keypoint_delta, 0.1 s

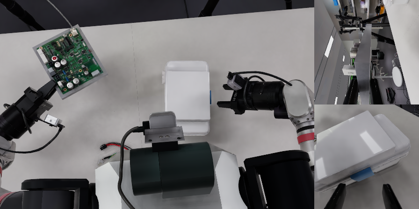R 224 1084 195, -76 64 12, 36 25 90, 56. L -320 1001 214, 70 1 71, -1 100 -1, 16. Camera 1212, 0 99 15, 100 0 0

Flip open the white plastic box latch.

R498514505509510482494496500 L500500500500484500500516500
